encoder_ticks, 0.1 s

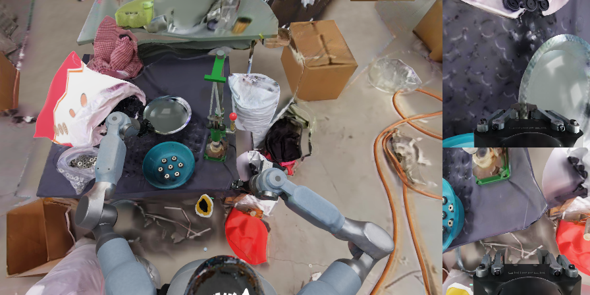R joints 1 45 -37 113 157 -17 73, 435 -31 123, 18 38 -91, -13 -90 -40, 49. L joints 0 -50 8 -49 -140 33 -62, 723 411 94, 48 -18 -86, 74 -45 50, 13. Camera 66 15 1181, 48 3 -88, 9 -100 1
2060,2564,1631,3329,3830,1851,2883,49,2045,1483,2145,1495,451,2419,1341,13

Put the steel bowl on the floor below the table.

2060,2564,1631,3329,3830,1851,2883,50,2087,1550,2112,1343,389,2351,1276,0
